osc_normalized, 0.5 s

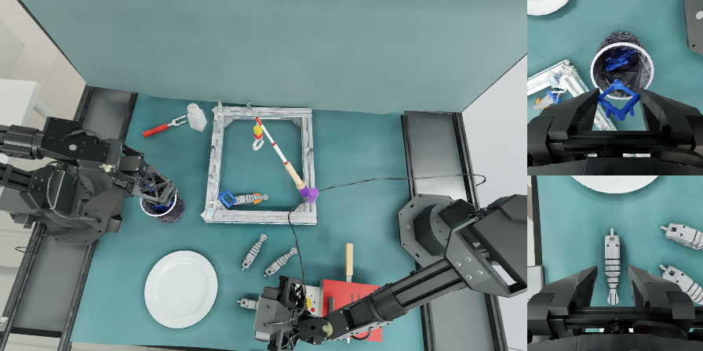R -214 -27 39, 8 62 -78, 99 -11 2, 39. L 19 248 146, 1 -1 -100, 37 93 0, 47. Camera -175 -21 802, 36 2 -93, 7 -100 1

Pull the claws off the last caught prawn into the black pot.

[-0.006, 0.000, -0.001, 0.000, 0.000, 0.000, -0.11, 0.004, 0.019, -0.051, 0.018, 0.007, 0.031, -0.01]
